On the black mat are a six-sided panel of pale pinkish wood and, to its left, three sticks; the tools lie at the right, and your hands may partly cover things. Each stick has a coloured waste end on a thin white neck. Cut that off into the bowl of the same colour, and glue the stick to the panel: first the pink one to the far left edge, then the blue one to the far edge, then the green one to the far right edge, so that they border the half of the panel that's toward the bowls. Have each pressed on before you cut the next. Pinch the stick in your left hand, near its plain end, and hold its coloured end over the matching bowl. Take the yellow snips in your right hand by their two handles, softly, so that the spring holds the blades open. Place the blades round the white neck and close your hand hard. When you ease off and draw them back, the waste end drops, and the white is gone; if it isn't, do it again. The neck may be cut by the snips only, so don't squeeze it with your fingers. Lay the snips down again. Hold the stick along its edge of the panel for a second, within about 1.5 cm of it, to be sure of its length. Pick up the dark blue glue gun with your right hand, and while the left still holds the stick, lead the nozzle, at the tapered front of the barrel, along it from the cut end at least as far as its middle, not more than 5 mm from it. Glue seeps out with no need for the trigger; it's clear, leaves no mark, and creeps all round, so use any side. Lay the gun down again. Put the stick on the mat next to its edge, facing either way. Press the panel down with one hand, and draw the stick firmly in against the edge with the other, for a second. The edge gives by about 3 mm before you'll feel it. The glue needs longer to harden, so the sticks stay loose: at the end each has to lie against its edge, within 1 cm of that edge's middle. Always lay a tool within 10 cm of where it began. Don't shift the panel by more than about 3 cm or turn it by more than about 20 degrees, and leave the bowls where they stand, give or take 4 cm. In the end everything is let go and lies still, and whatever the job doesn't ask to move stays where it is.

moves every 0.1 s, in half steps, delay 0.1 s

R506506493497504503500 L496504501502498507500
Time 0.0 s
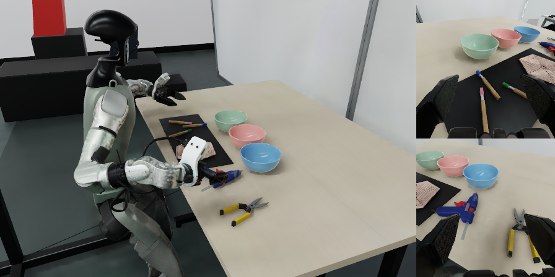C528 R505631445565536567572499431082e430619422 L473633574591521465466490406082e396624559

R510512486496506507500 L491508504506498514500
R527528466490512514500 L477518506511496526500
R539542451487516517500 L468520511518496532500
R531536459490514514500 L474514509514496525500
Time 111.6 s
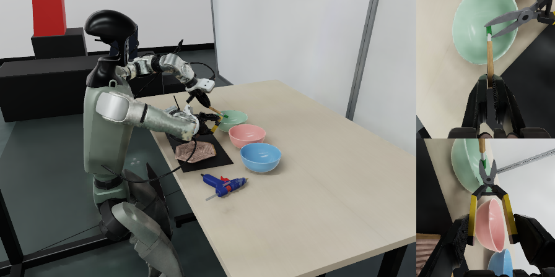C528 R508639533577526558541410487056e482609469 L501635564554584510452541422007e438594572

L520480510507502504495
L516482511
L512480508502498494495
L515476504500498492495
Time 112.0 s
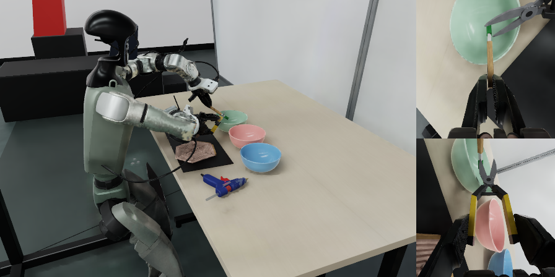C528 R508639533577526559541410487056e482609469 L502635565549587512447540425007e441592570

L515474504501498490495
L517472505501498490495
L514476502500500492495
L510484503
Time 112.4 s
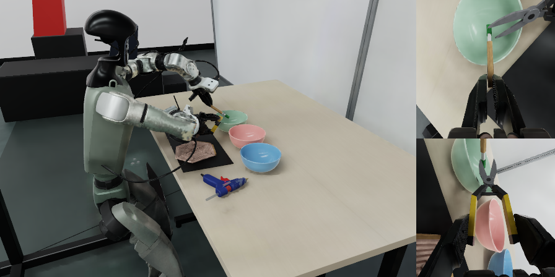C528 R508639533577526559541410487056e482609469 L502634565549586512448540425007e441592570

L504494499
hold
hold
hold
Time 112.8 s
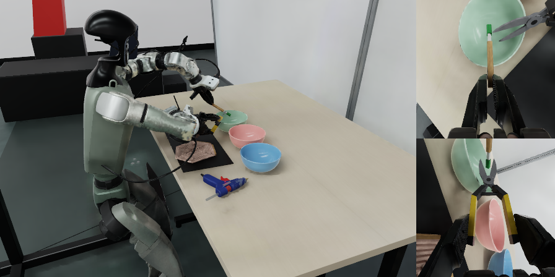C528 R508639533577526559541410487056e482609469 L504632566551585512449542425007e441591570

hold
R502496509
R505494518
R510496524
R511500526
R510500524
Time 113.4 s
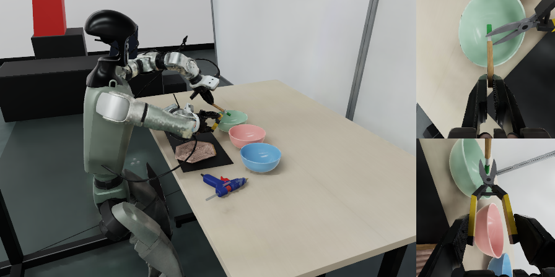C528 R509638535577525559540409487056e482608471 L504632566552585512449542425007e441591570

R508500521
R509502513
R505502510
R505502504
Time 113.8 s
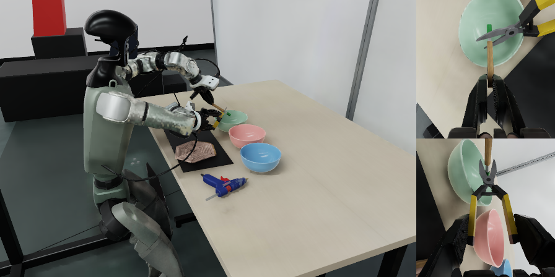C528 R510638539577525559540409486056e481608475 L504632566552585512449542425007e441591570

hold
R502502501500500500466
R500502500500500500466
R501500498500502500478
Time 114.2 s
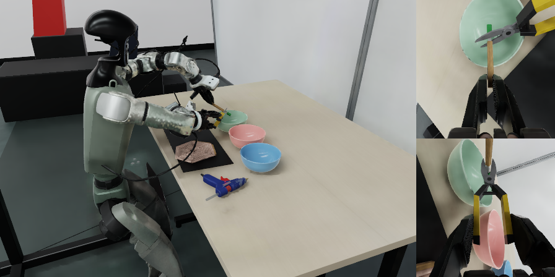C528 R510638540577525559540410486041e481608475 L504632566552585512449542425007e441591570

R501502496500502500486
R504502495498502501486
R503502497499502502486
R504502495
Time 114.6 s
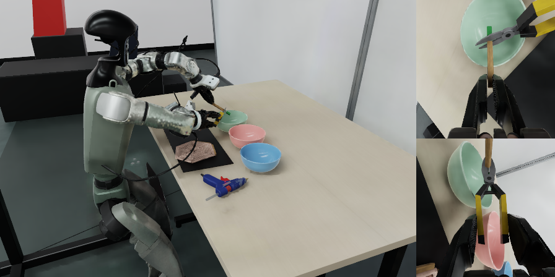C528 R510638540577525559540410486037e481608475 L504632566552584513450542425007e441591570

R503502497
R503502497500502500517
R503502497498502499517
R500500500500500500512
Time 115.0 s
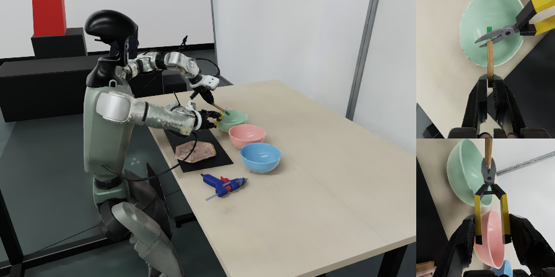C528 R510638540577526558541410486041e481608475 L504632566552585512449542425007e441591570

R495500503
R495500503
R495500503
R497500503
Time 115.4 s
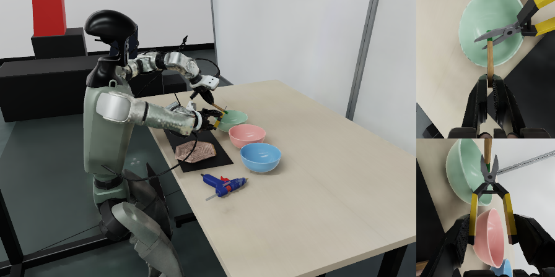C528 R511638539578526558540410486054e481608475 L504632566551585512449542425007e441591570

R495500496
R493500488
R492500479
R494500471
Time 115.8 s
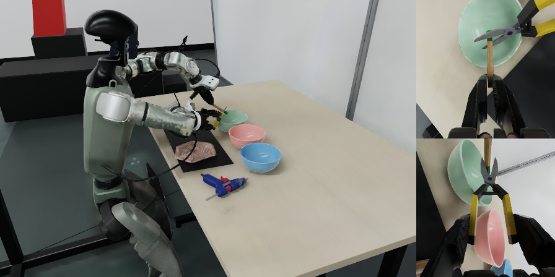C528 R510638539577526559541410486054e482608474 L504632565551585511449541425007e441591570

R493500473 L501500504
R492498479
R492498483
R496498486
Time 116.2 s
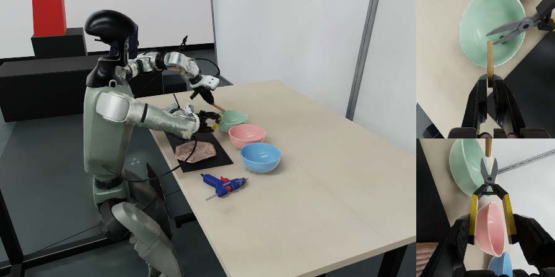C528 R509638535577526558541410486054e482609471 L504632566552585512449542425007e441591570

R496498486
R496500484
R498500485
R498500493
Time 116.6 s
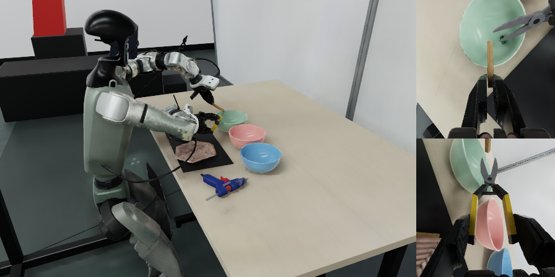C528 R508638532577526558541410486054e482609469 L504632566552585512449542425007e441591570

hold
hold
hold
R506500485507504504500 L500500500500500500506
R512502472512506508500
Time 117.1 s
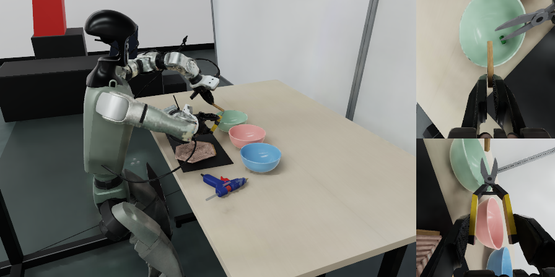C528 R508638531577526558541410486054e483609467 L504632566552585512449542425007e441591570

R517500449521508514500
R517496436524510517500
R514492431526510518500
R506494435528508519500 L499498496500506500500
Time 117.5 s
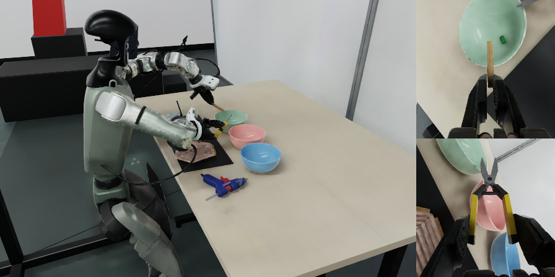C528 R512639520580527554546415474054e482609456 L504632566552585512449542425007e441591570

R505496433527508520500 L498498491502510499500
R504496435525506520500 L500496487502514499500
R503494434525506520500 L501494475503522497500
R503496434525506522500 L499494468502528499500
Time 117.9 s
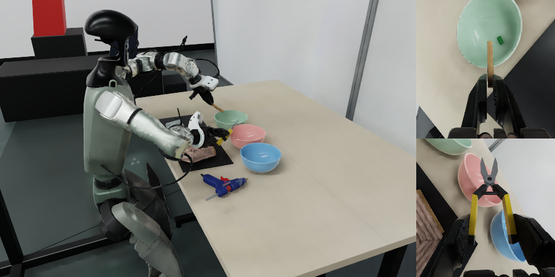C528 R514639506581528551553426458054e478607442 L503633565552585510445542428007e441591570

R503496434523506521500 L500490463503532497500
R502498436522506523500e451478438 L499492460503532497500
R501500432524508526500e450474444 L500494458503532497500
R505498433522508523500 L500494458503532497500
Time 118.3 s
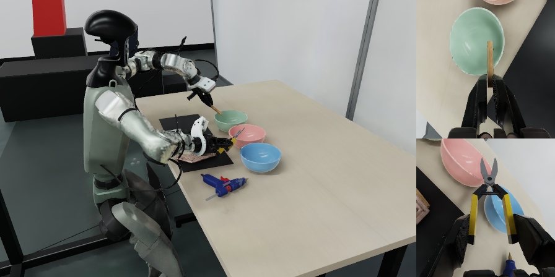C528 R515641492581533549558439446054e471602430 L503632559553585502434543439007e439590571

R507492433523508521500 L500494458503532497500
R506500429522510525500 L499496460503534497500
R505504426521512527500 L499496460503532497500
R505504426519512526500 L499498460503532497500
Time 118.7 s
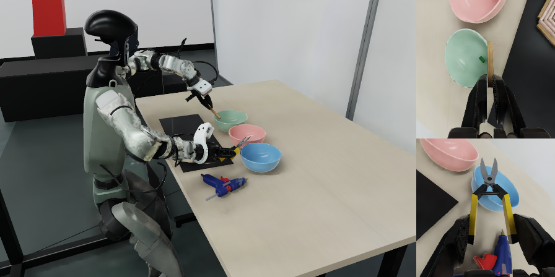C528 R517640478579538547561453436054e463595423 L502632552553584493424544452007e438590571

R506508423519512526500 L500498458503532497500
R506508421517512526500 L499498460501532496500
R507510419517512528500 L499498460501534496500
R504512414514512529500 L500498456501534496500
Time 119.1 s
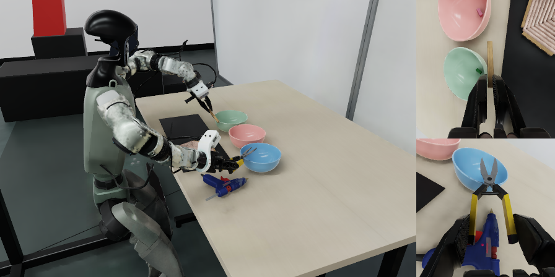C528 R517641466576545546562469428054e459589420 L502633546552584485417546467007e438590571

R502516413514512529500 L497502460502532499500
R503518411513514529500 L498504458502532499500
R503520409512514531500 L498502456502534499500
R502522407510514530500 L498502458502532499500
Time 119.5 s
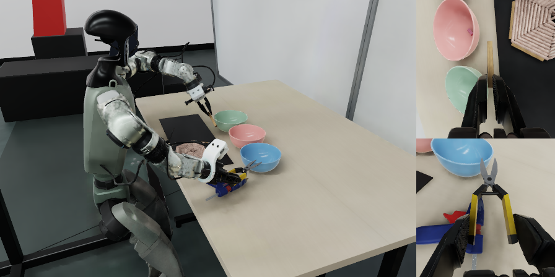C528 R518644455571552547562485423054e457585420 L501633540550584477413546482007e439590571

R500530406507512525500 L497502460502532499500
R496538405506510523500 L498502458501534496500
R497540412505508518500 L500502458501532496500
R495538430501508511500 L499504452501538496500
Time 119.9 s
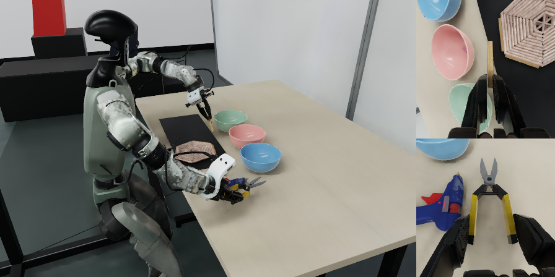C528 R518648442565559547559499419054e457587420 L500634534545584469412547499007e441591570

R494536448498506506500 L497508447502542499500
R493530467 L496508443502546499500
R497524476 L496508443503546497500
R495516480 L496506443503548497500
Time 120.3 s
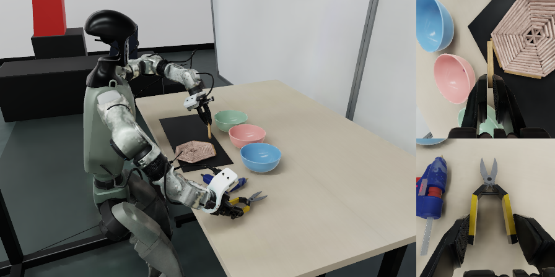C528 R518655435564561546557503418054e458593420 L500637524536584460415548523007e445593568

R494514484 L498508443503548497500
R492508483495500503520e491508495 L497510445503548497500
R492506485495500503520e491506495 L497510445503546497500
R503490490494500505511 L497510447503546497500
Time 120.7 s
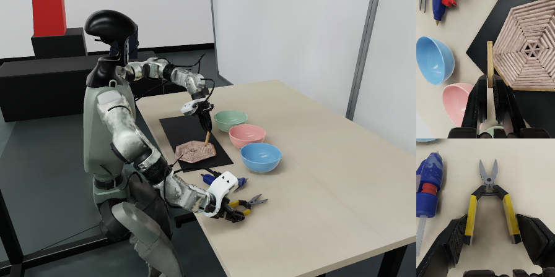C528 R518657434565561546556503417067e458595420 L499639514525585453426548547007e451595563

R515478500494502507500 L497512447503548497500
R512466522490502512500 L499512454502542499500
R509460540487504515500 L499512460502538499500
R503464549487502517500 L499508466501532498500e523516463
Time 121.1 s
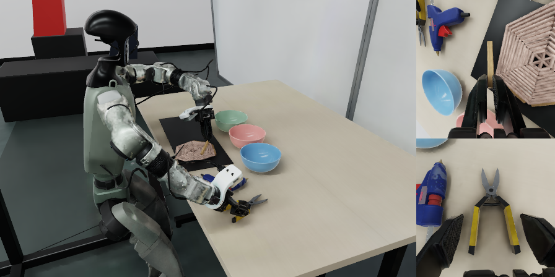C528 R521652438562564545556503417073e458592420 L499643506513586450441547566007e457598557

R492478556487504517495 L501512469501526498500e520518466
R487484559487504517495 L503512470499520498500
R487486561487504517493 L504514472499516498500
R488490563489504518493 L504512480496510499500
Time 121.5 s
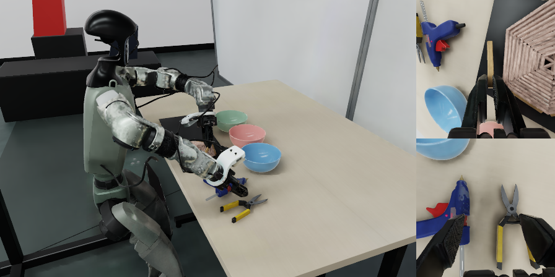C528 R520647449556572540557501418068e459587421 L499646501506587451452546575007e461600551

R489496559488506519493 L504510487496504499500
R491500545489504516493 L500506492
R494502529490504514493 L501514490
R499502518492504512493 L503522488
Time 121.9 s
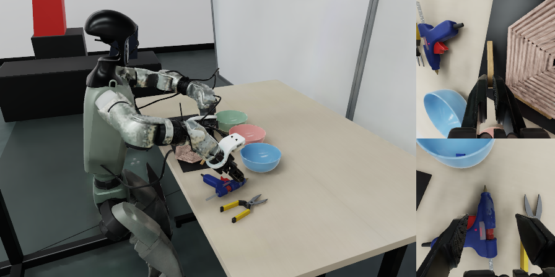C528 R519646461550579535556501417059e463588423 L500649500506587451454546576007e462602548

R502502509495504509493 L510526488
R503500497496506505495 L511526491
R503500490 L506522495
R504496495 L502520494
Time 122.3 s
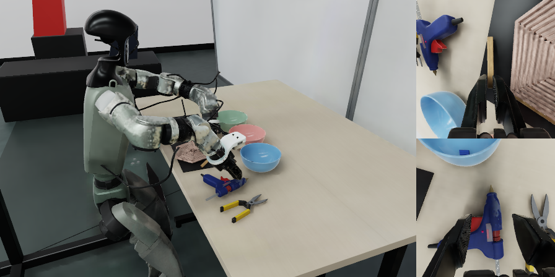C528 R519647463547583532556500417051e466590424 L502652499507586449454548575008e463604544

R503496497 L502518494
R505496497 L504518495
R503496497e497510497 L502516494
R503498497e497510497 L500516494
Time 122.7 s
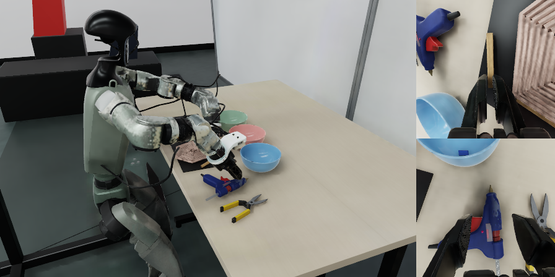C528 R519646463547583531555501417051e466590424 L504655498507586449454548574007e464605541

L500516492
R505496497 L500512494
R499504498 L499506498
R497504497 L497504497
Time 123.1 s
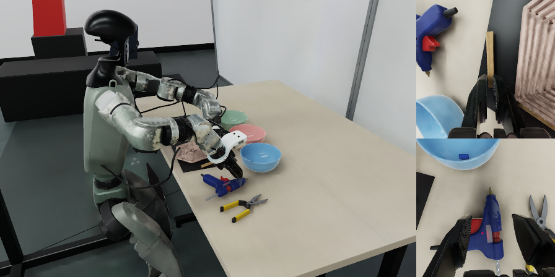C528 R519646463547582532555501416051e466591424 L505657497506585448454548574007e464605537

R499504498 L495504496
L495504496
L495504496
L495504496
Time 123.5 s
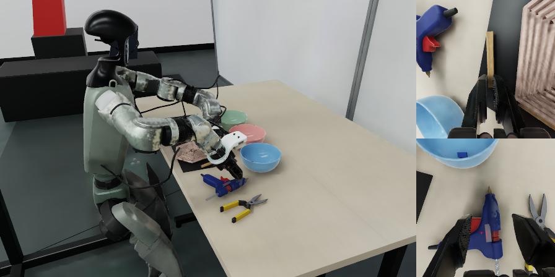C528 R519646462547582531554501416051e465591424 L505657497506585448454548575007e464605537

L494504498
L495504496
L495504496
L496504499
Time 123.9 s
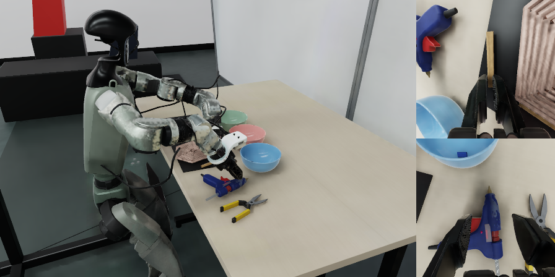C528 R519646462547582531554501416051e465591424 L505657497506585448454548575007e464605537

L496504499
L496502499
L497502497
L497502497
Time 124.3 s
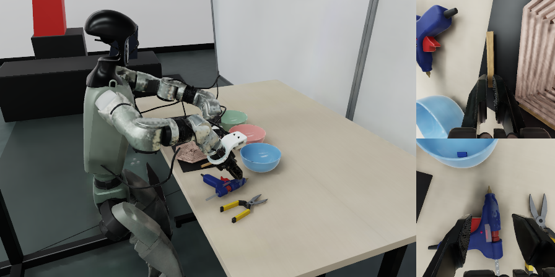C528 R519646462547582531554501416051e465591424 L505657497506585448454549575007e464605537

L497502497
L497502497
L497502497
L497502497
L497502497
L496492501
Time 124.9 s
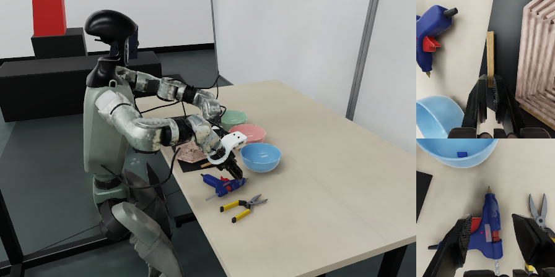C528 R519646462547582531554501416051e465591424 L505657497506585448454548575007e464605537

L493484502
L493482504
L496482505
L496482505494500500500
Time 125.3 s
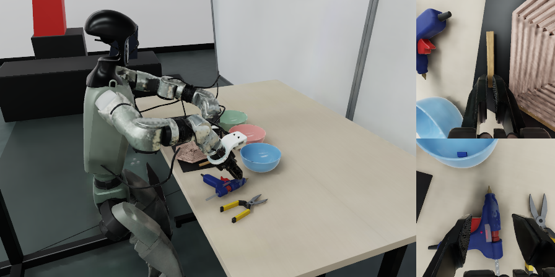C528 R519646462547582531554501416051e465591424 L503657499505587451455545577007e464605539

L496482507494500498500
L496482505494498498500
L499484504494498498500
L499486502492498498500
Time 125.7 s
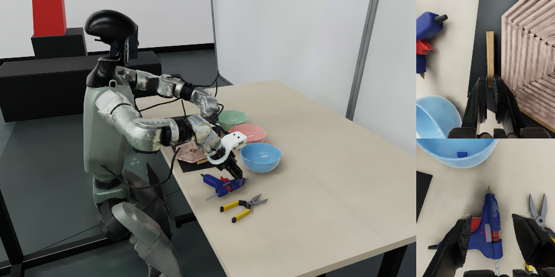C528 R519646462547582531554501416051e465591424 L501656501504588452455544577007e463605543

L502486499492498498500
L505486497492498498500
L507486496494498498500
L507486496494498498500
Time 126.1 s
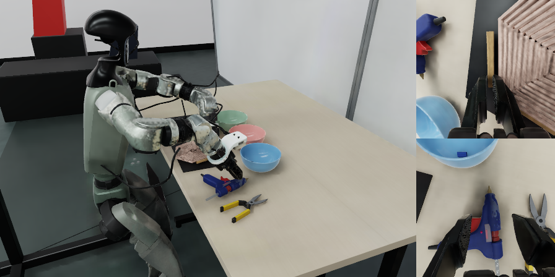C528 R519646462547582531554501416051e465591424 L501656502504587451455545577007e462605545

L506486493494500498500
L506486493494500498500
L506486493494500498500
L506488495
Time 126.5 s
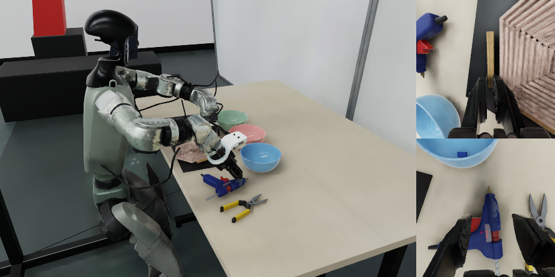C528 R519646462547582531554501416051e465591424 L501656502504587451454545576007e462605544

L503492497
hold
hold
hold
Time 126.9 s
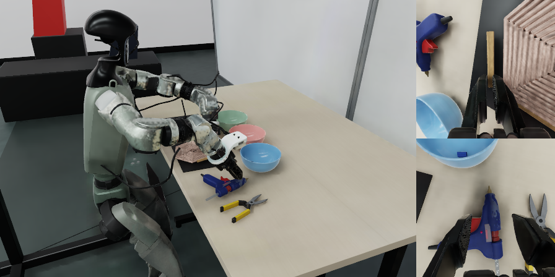C528 R519646462547582531554501416051e465591424 L501654501504586449454547576007e463604544

R512514508 L497502503500500500490
R521526514 L494504505
R523526513 L494504507
R520524504 L496506507
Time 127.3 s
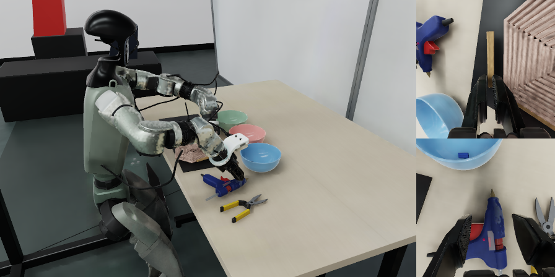C528 R521649465546582532555502416051e467594426 L501654501504586449455547576007e462604545

R514522502 L496508507499496502495
R511520505 L498508506
R510516507 L498508508
R508514507 L498506506
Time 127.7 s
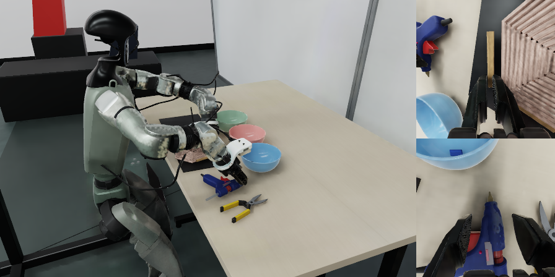C528 R523653465547583531554501416051e469597427 L501654502504586448455548575007e462604546

R508510507 L498506506
R505510504 L498506506
R505512506 L498506506
R503510505 L499506504
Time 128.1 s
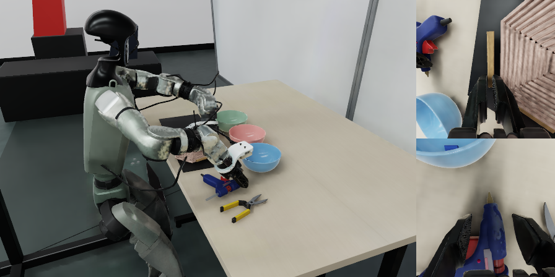C528 R524656465547583530554501416051e470599428 L500654502504585448454548575007e462604546

R499508504
R499504502
R499500504502500501460
R499500504502500501460
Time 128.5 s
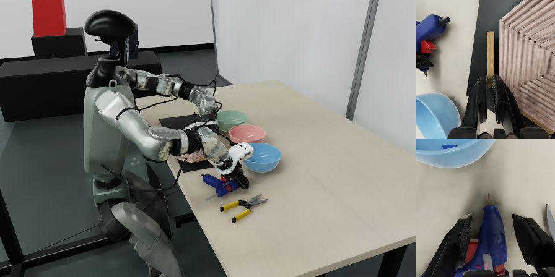C528 R525657465548583530554500416044e471600429 L500655502504585448454548575007e462605546

R499500504502500501463
R499500502500500500471
R499500502500500500471
R499500502500500500471
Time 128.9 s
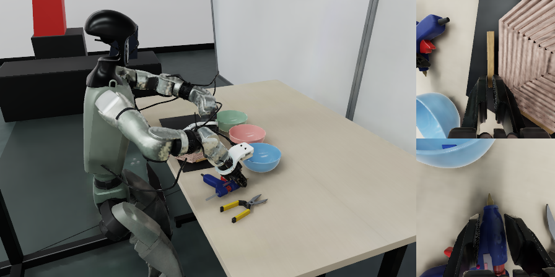C528 R525657465548582531553500415030e471600429 L500655502505586448454547575007e462605546

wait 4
R498486499 L500494500
R496472501 L500490500
R480448505505498497490 L505480497498496501495
R472428509509496492490 L510470493491490502495
R469424514511496491490 L515466490489488501495
